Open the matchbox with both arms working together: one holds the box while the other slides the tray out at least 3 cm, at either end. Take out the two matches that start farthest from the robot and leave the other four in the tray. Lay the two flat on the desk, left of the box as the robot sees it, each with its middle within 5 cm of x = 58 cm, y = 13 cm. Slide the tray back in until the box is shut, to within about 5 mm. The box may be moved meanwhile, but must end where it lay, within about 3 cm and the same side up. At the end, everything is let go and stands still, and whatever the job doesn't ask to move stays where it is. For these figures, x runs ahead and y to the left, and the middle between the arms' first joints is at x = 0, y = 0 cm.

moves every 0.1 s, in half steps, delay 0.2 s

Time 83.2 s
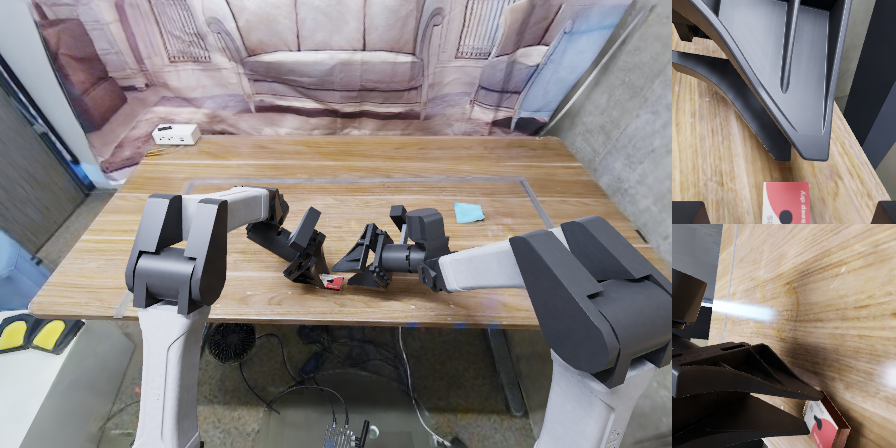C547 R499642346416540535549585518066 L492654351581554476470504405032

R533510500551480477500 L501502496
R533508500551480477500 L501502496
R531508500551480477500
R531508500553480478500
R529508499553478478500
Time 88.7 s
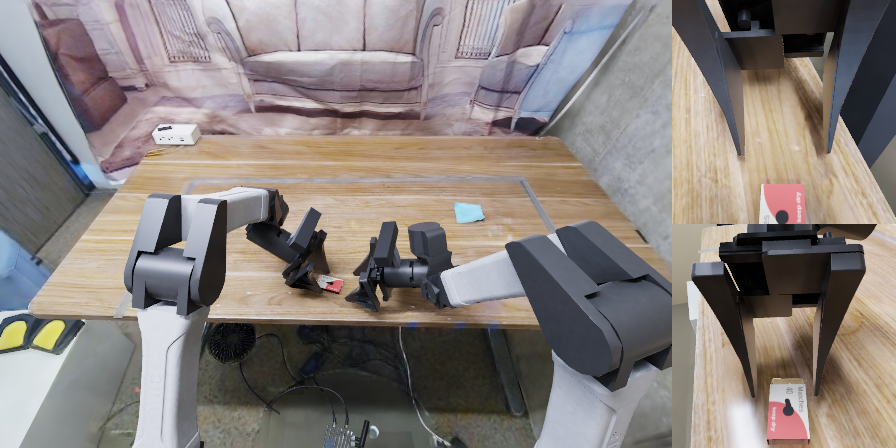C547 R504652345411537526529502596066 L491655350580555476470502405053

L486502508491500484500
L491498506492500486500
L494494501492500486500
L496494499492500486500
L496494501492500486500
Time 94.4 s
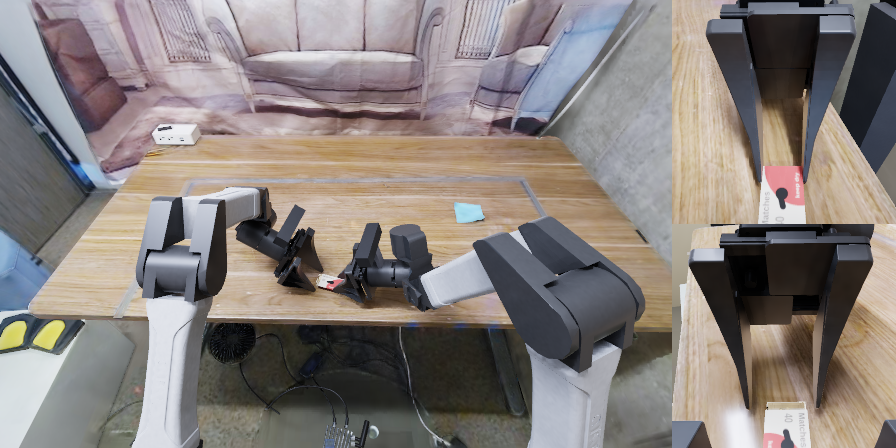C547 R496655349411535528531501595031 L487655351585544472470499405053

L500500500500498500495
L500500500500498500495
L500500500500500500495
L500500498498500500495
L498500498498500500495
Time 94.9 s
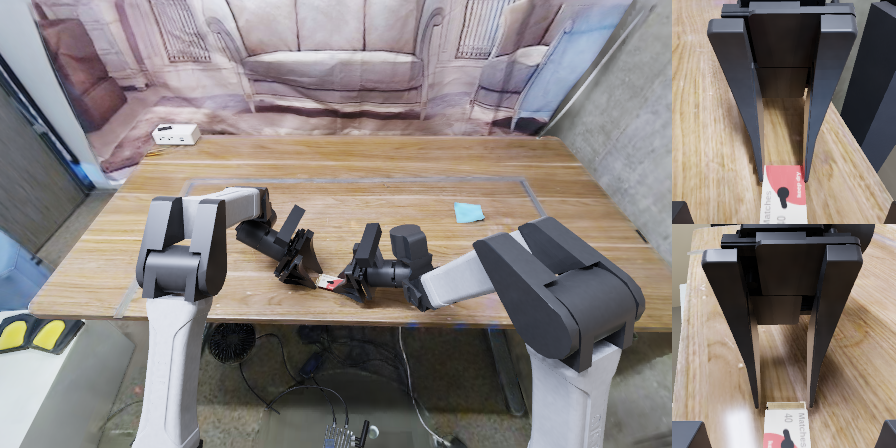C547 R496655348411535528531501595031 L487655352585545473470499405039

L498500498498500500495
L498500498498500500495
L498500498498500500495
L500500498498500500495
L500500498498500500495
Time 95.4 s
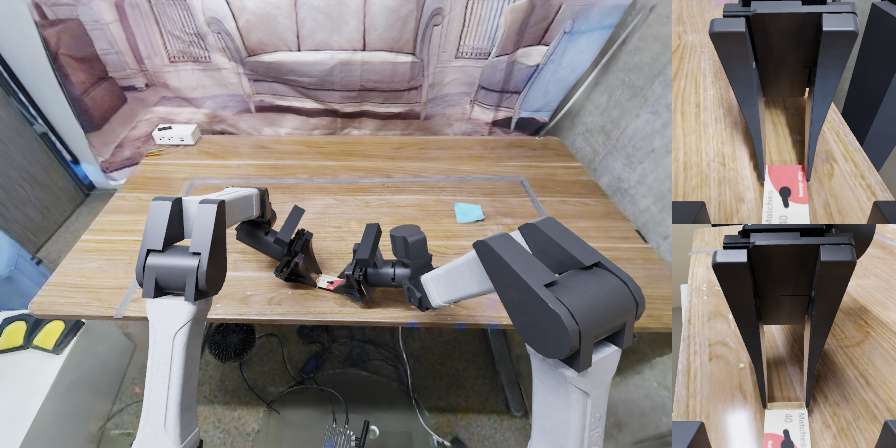C547 R496655348411535528530501595032 L487655352585545473470500405030

L498500498498500500495
L500500498498500500495
L498500498498500500508
L496498497
L492498500498498500500
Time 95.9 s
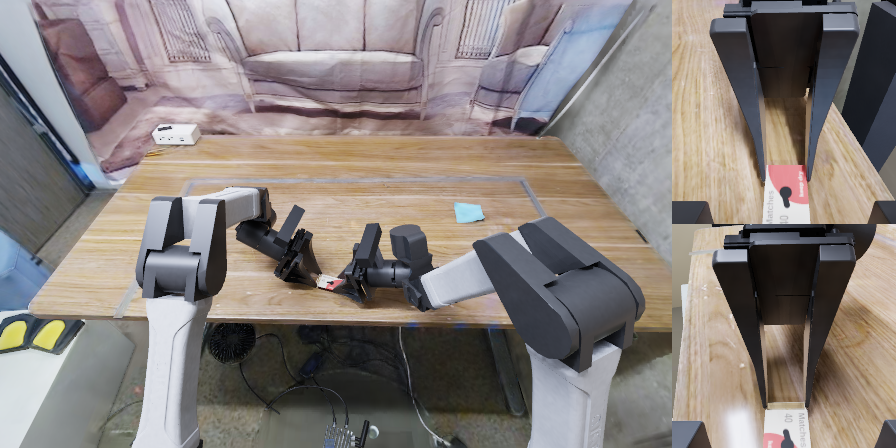C547 R496655348411535528530502595032 L487655352585545473470500405030

L487498504
L478500506498494500500
L474500509498492500500
L478500508500494500500
L480500508500494500500
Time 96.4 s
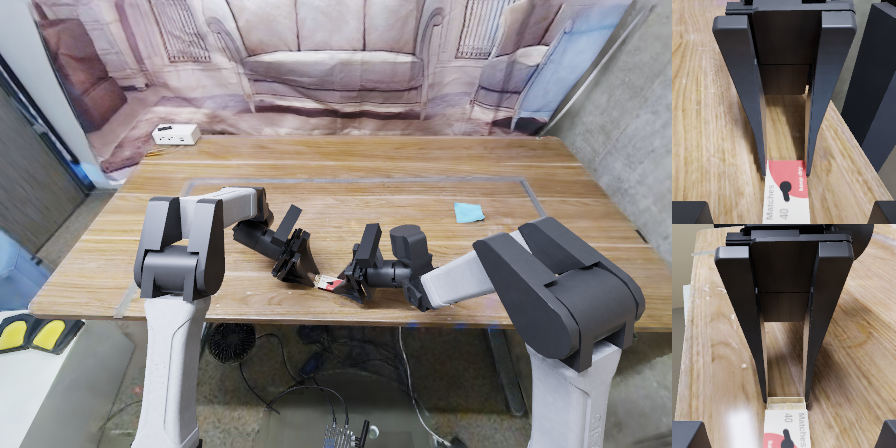C547 R496655348410535527530502596032 L485655352586544474472499404030

L484500509500494500500
L482502509500494500500
L480502510500494500500
L480502510500492500500
L484502509500494500500
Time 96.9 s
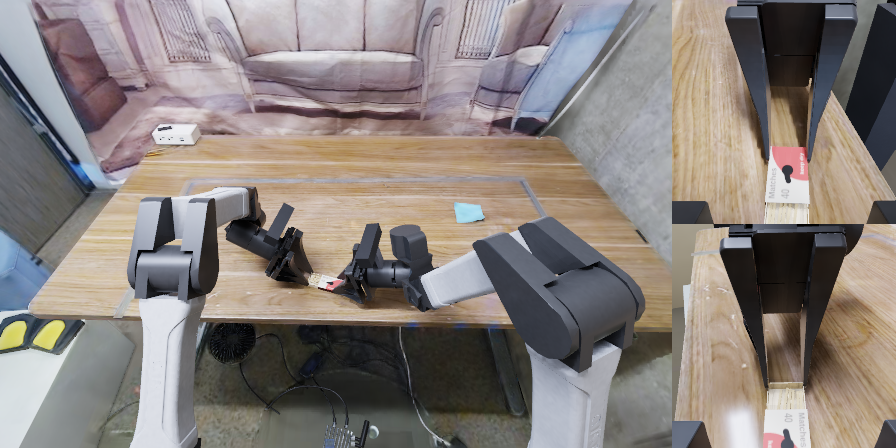C547 R496655348410535527530502596032 L482655353587544477475498403030

L488502508
L493502507
L495502507
L495502507
L493502507
L493502507
L495502507
L495502507
L495502505
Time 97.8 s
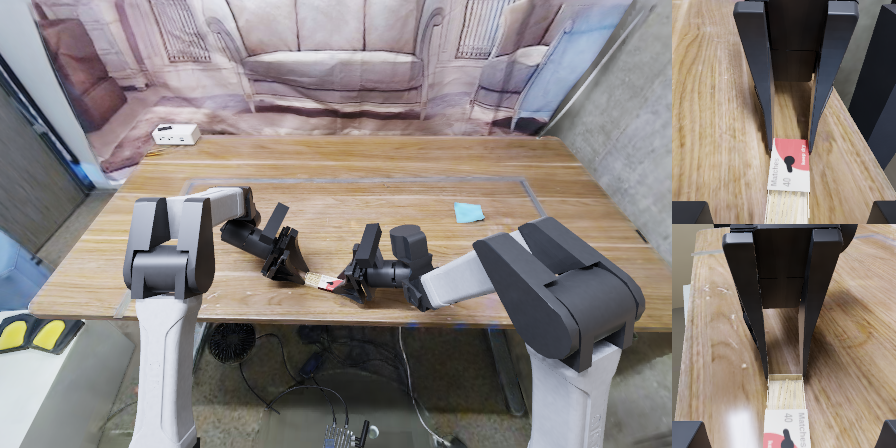C547 R496655348410535527530502596032 L480655354587543478476498403030

L495502505
L495502505
L495502505
L495502505
L495502505
L497502506
L497502504
L497502504
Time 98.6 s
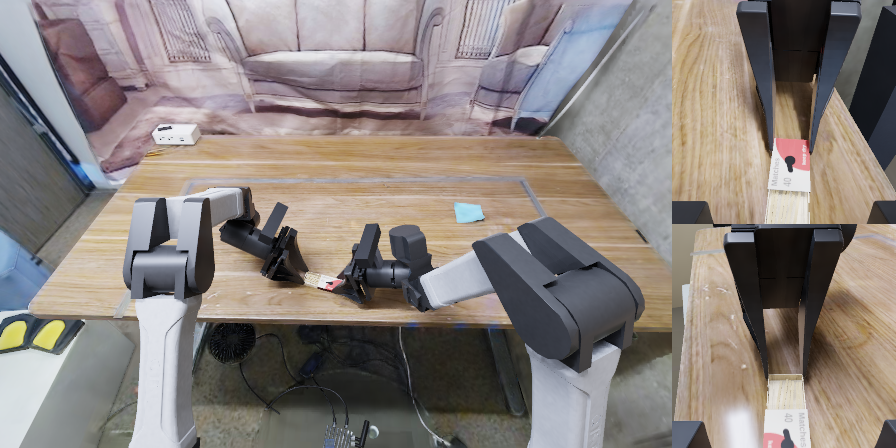C547 R495655348411535527530501595032 L480655354588543478477497403030

L497502504
L497502504
L499502504
L497502504
L499502504
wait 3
R498502498498498500490 L500500502502500500514
L498500502502500500514
L502500500502500500509
R500502500500500500471 L519494487496504499500
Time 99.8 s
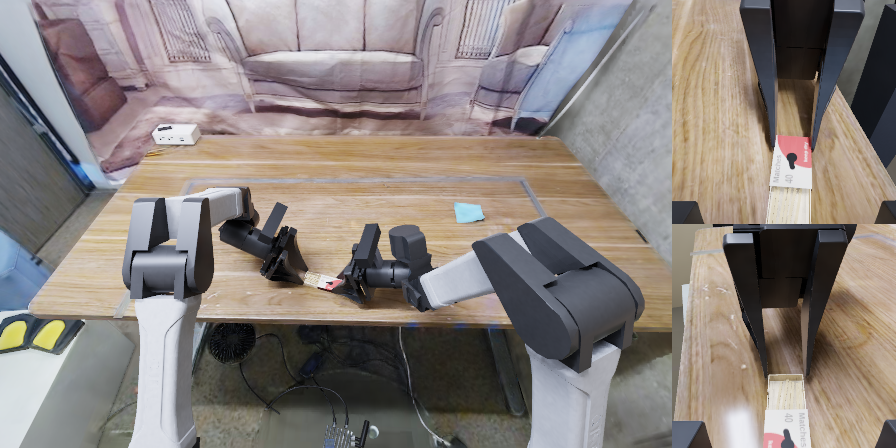C547 R495655348410535527530502595030 L477656356587545481479500402046

R500502500500500500471 L523494484496506499500
R500502500500500500472 L523494484496506499500
L523494484496506499500
L519490485494504497500
L509486487494500497500
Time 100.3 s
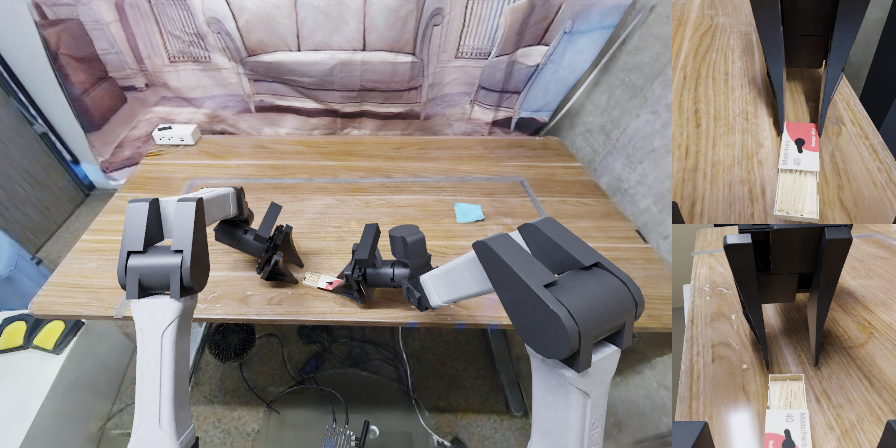C547 R495655348410535527530502596030 L478656356587545481479500402045

L500478492494498497500
L497470493494498497500
L497458493494498497500
L498446498
L498442498500498502483
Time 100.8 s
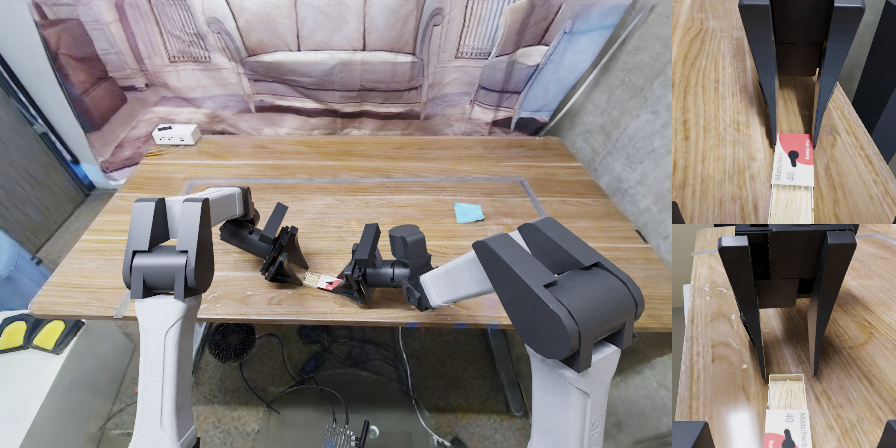C547 R495655348410535527530502596030 L479655354587545478477497403045

L501438494503500507483
L504442491507502516494
L507450487508504524507
L508468481510506532500
L504488480509506538500
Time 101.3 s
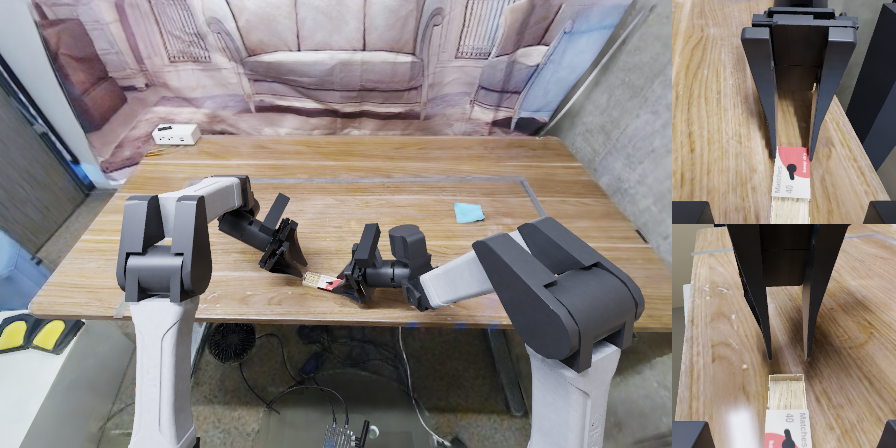C547 R495655348410535527529502596030 L480647354583551478476499403028

L499506482507504536500
L496514489508502532500
L491520494508498524500
L490518498505498515500
L492512500506498509500
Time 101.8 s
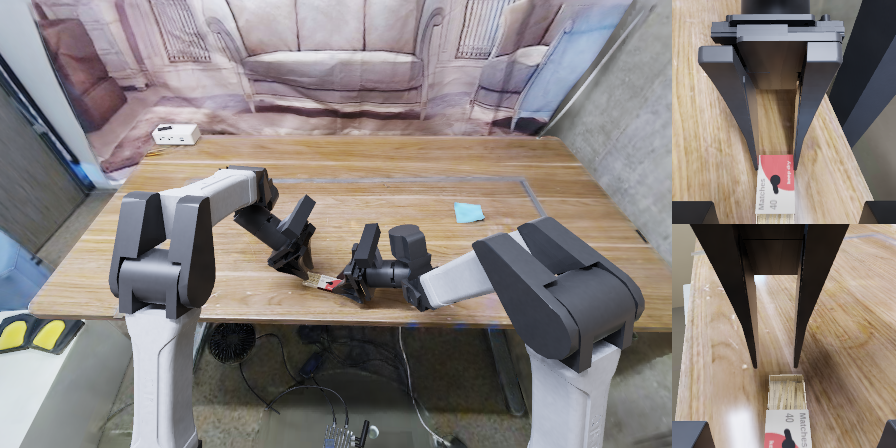C547 R495655348410535527529502596030 L483649350570568476470498405027

L494502501505498505500
L496504497
L498502498
L501502496
L501500496
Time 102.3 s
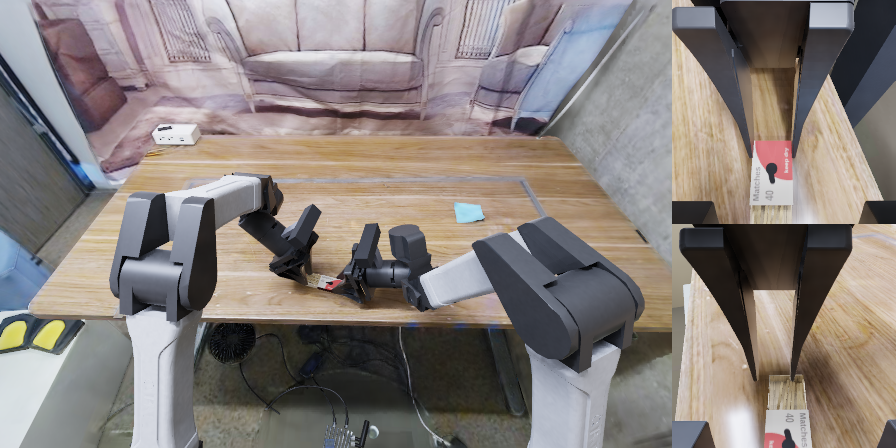C547 R495655348410535527529502596030 L482653350567571478470498404027

L501500494
L501496496
L499494494
L499492494
L499492494
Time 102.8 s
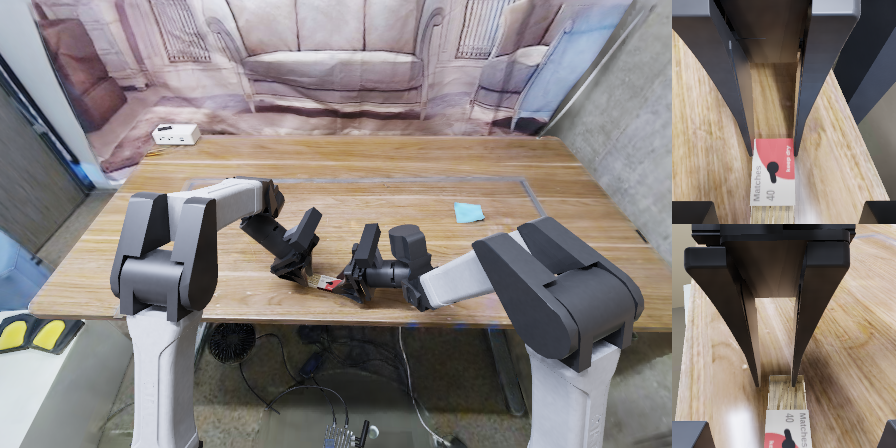C547 R495655348410535527529502596030 L482654351567572479471499404027

L499492494
L499492494
L499492494
L499490496
L500490498
L500492500
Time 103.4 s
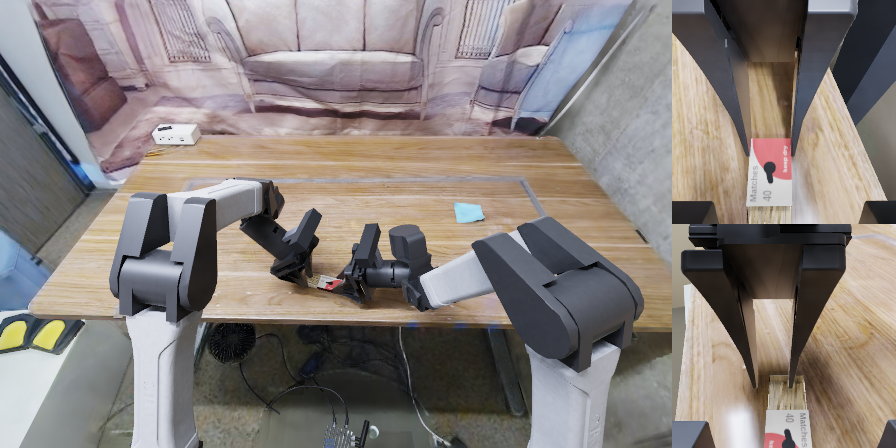C547 R495655348410535527529502596030 L482654350567571478471498404027

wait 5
L501500496
L501500496
L501500496
L501498494
L501498496
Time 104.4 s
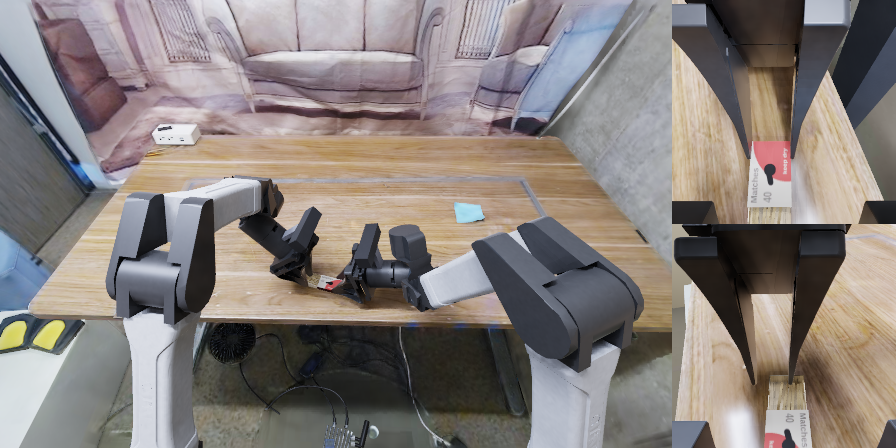C547 R495655348410535527529502596030 L482653350567571479471499404027

L500496498
L500496500
L500496500
L500496500
L500496502
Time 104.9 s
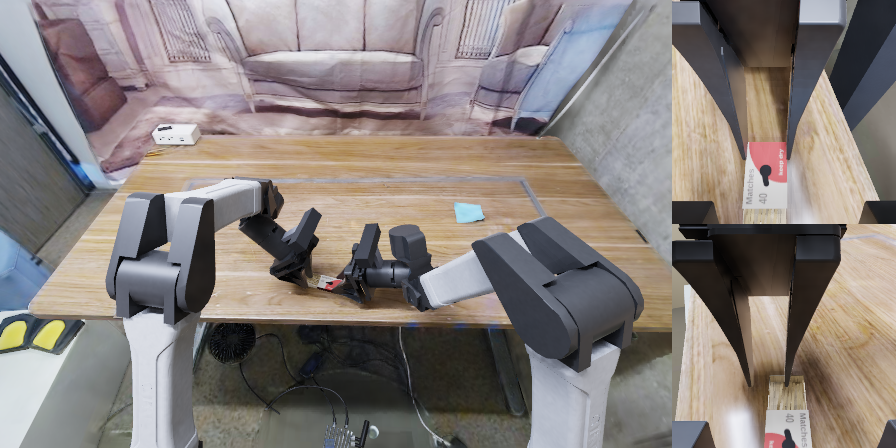C547 R495655348410535527529502596030 L482653349567571478471498404027

L502496502
L502498502
hold
hold
hold
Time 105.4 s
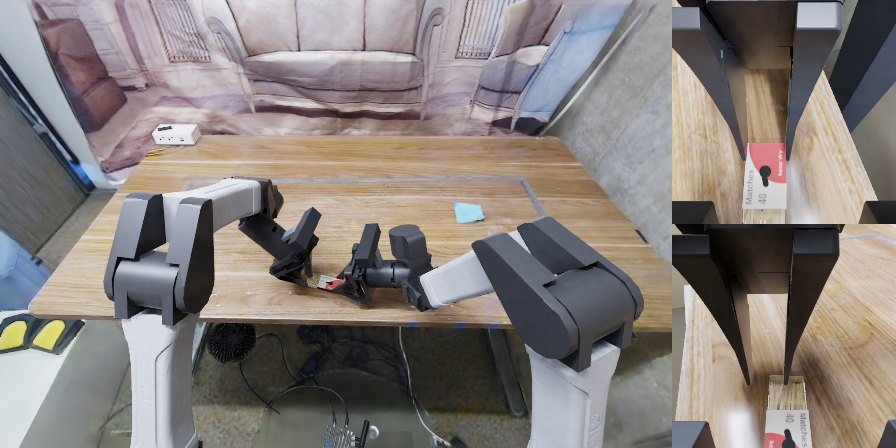C547 R495655348410535527529502596030 L482653349567571478471498404027

L500500502500498500518
L500500502500498500518
L500500502502498500509
hold
hold
L499500504
